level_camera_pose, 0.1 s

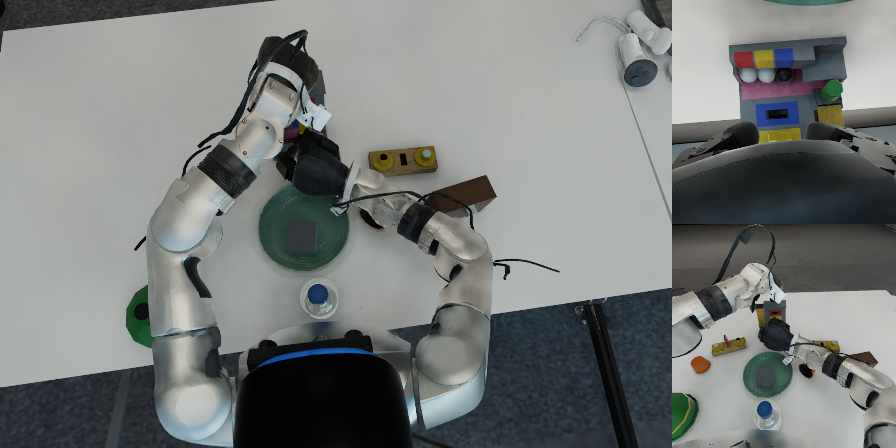R -55 627 337, -20 53 82, -98 -9 -18, 35, tips -24 59 122, -24 108 123, -53 48 55. L -89 530 361, -23 97 -3, 50 14 86, 84, tips 33 33 121, 35 134 118, 58 47 55. Camera 725, 0 96 29, 100 0 0
R486657334480553582402491482035t500500500i500500500m500500500 L478633340477597497550514586084t500500500i500500500m500500500

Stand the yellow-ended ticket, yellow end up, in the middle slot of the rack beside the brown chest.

R486657338486546588401501484042 L477637342476597497549515586090
